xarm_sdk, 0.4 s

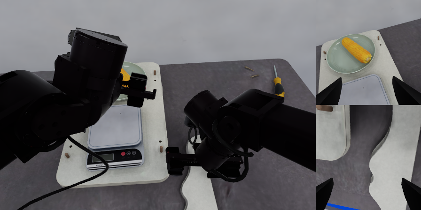R 277 -82 118, 3 26 -97, 1 -97 -26, 87. L 408 77 305, 85 -11 -52, -20 -97 -12, 60. Camera 67 12 605, 66 -4 -75, -6 -100 0
right.set_servo_cartesian([276.6, -82.0, 118.4, -165.2, -1.8, 0.4])
right.set_gripper_position(847)
left.set_servo_cartesian([408.4, 77.0, 304.5, -166.7, -57.7, -22.9])
left.set_gripper_position(579)

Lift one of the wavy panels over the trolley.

right.set_servo_cartesian([253.0, -98.2, 97.6, -174.2, -1.9, 0.5])
left.set_servo_cartesian([416.0, 67.9, 310.1, -173.5, -57.7, -11.9])
left.set_gripper_position(545)
